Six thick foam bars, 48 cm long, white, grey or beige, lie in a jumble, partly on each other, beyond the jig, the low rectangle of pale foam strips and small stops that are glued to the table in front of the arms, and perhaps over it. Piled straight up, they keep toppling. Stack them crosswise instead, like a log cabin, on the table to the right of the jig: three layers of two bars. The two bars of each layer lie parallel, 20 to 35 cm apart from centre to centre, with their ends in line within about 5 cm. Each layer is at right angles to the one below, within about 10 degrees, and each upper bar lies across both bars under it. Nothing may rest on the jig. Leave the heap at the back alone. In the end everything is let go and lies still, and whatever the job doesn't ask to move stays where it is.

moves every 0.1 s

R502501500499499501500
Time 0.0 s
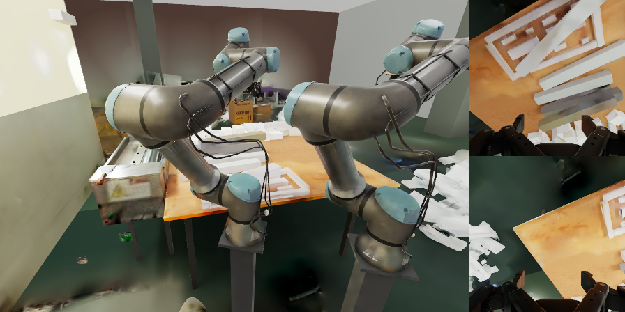C523 R659546477513586550402503521088 L514546508512586550402503519087

R508502501498497503500
R516504501496494507500
R527506502495491511500
R537507502494488516500
R548507501496485521500
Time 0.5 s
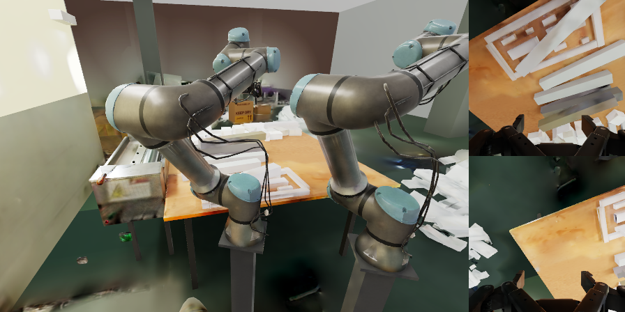C523 R664547478502588547401495514088 L514546508512586550402503519087

R557505499499484525500
R565502496503483527500
R572498492508485529500
R577495489513487528500
R579492486518490527500
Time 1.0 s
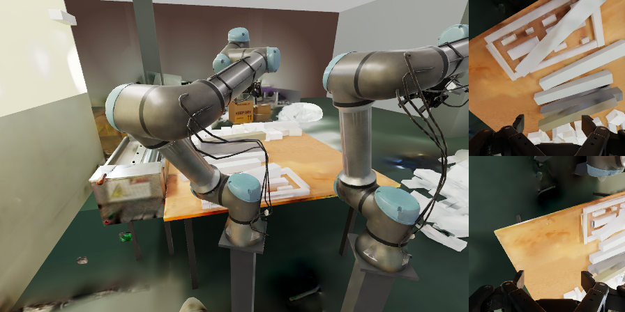C523 R683548477470583547405468497088 L514546508512586550402503519087

R578490483520493524500
R573490482521496520500
R563491482519499516500
R549493486515500511500
R533495490510501507500
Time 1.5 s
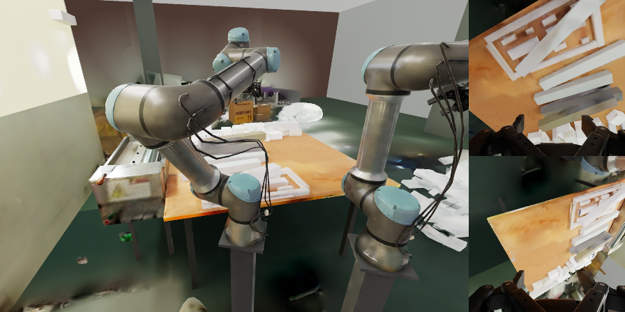C523 R703546472452565559414451485088 L514546508512586550402503519087

R520497494506501504500
R510498497503500502500
R505499498
R502499499
hold
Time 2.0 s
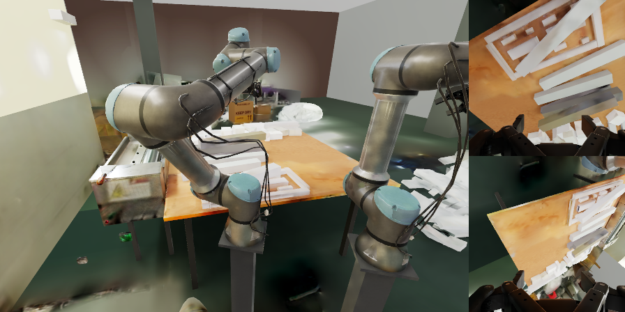C523 R707545471451561562416449483088 L514546508512586550402503519087

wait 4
L500500502
L502499509499502502500
L504498519498505505500
L507497533496509508500
L509498547494513512500
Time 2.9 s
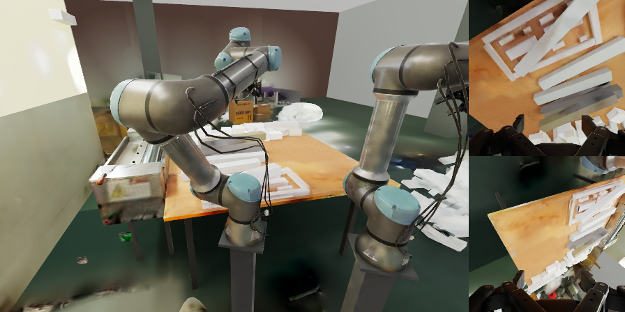C523 R707545471451561562415449483088 L515546512511587548403500522087

L510502562492517514500
L509508577491520516500
L508516590489523517500
L504527602487526517500
L500540612486528517500
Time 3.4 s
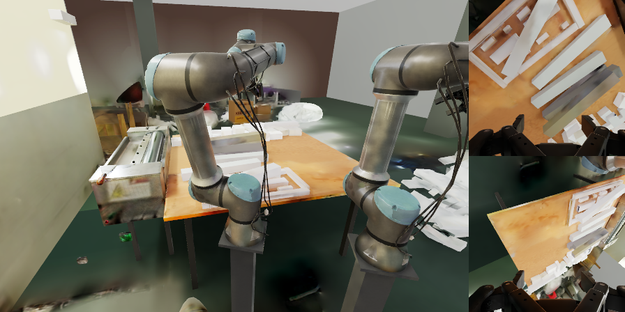C523 R707545471451561562416449483088 L517549535505593537411488543087

L494554618484530516500
L493547592488523512500
L487558593487524510500
L481569593487524509500
L475583598485526508500
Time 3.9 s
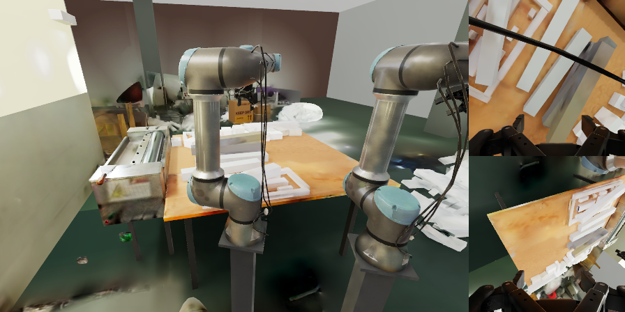C523 R707545471451561562416449483088 L514564565500597523427485567087

L478569577488521506500
L473578576488521504500
L470584571488521503500
L466591569487522502500
L463594564488521502500
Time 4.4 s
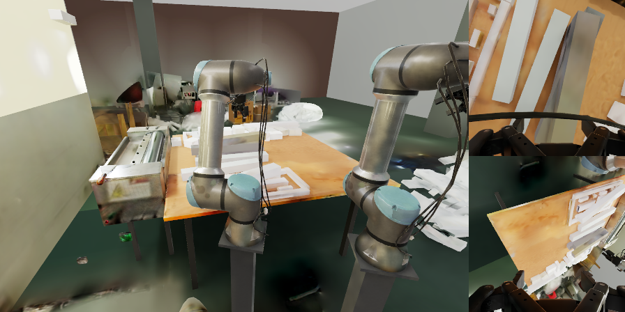C523 R707545471451561562416449483088 L506588588499600510445492583087

L464589555489519501500
L469577543491516500500
L476559531493512500500
L484539519495508499500
L491523511497505500500
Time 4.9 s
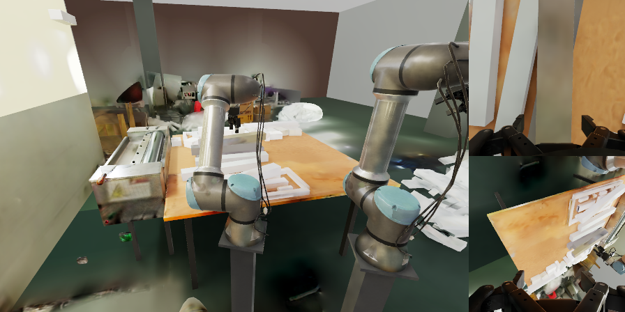C523 R707545471451561562416449483088 L497609600500600501459499591087

L495513505
L498506503
L499503501
L499502501
hold
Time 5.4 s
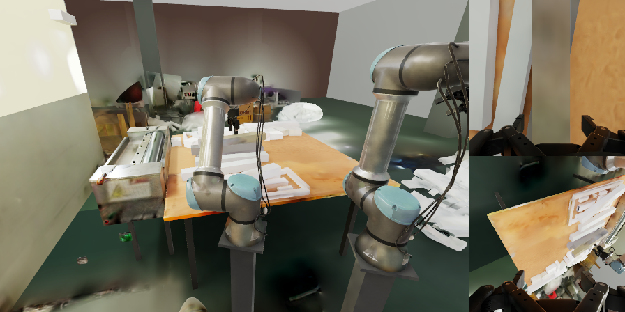C523 R707545471451561562416449483088 L496611601500600500461500592087

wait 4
L500506499
L500512499
L500517499
L500522499500499499500
L500524499
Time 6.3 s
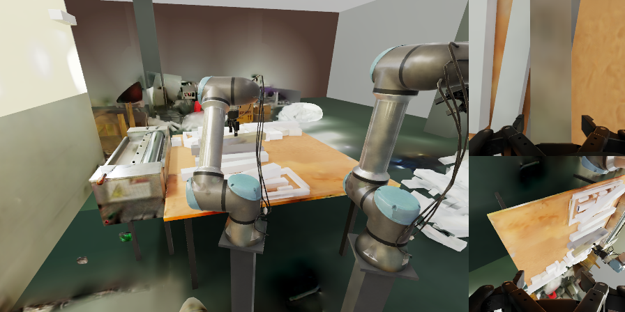C523 R707545471451561562416449483088 L496615601500600500461500592087

L500525499
L500525499
L500521499
L500517499
L500514500
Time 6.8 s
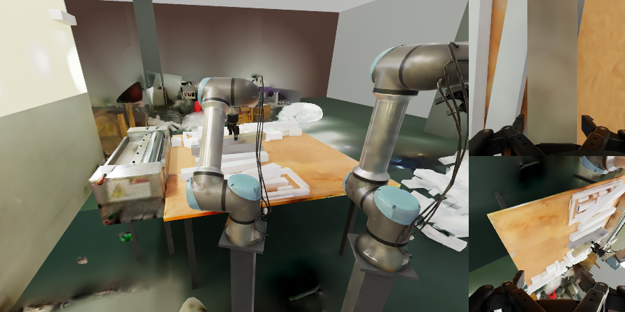C523 R707545471451561562416449483088 L496621601500600500460500592087

L501510500500500500460
L501507500500500500460
L501504500500500500460
L501502500
L501495500500500500460
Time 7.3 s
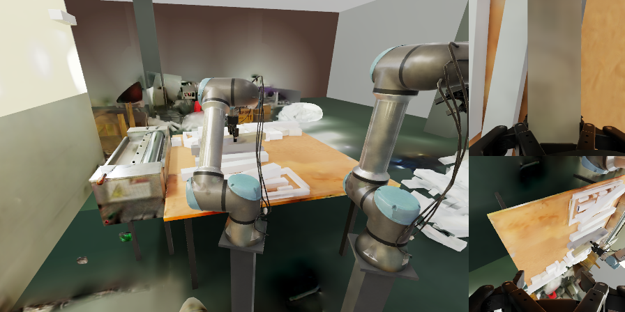C523 R707545471451561562416449483088 L496623601500600500460500592065

L501489499500500500460
L501483499500500500460
L501477500500500500460
L501473500501500500460
L500471500
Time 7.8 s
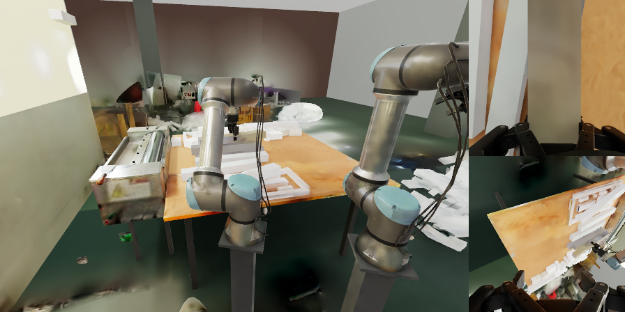C523 R707545471451561562416449483088 L496619601500600499460501592063

L500476500
L500475500
L500475500
L500474500
L500472500
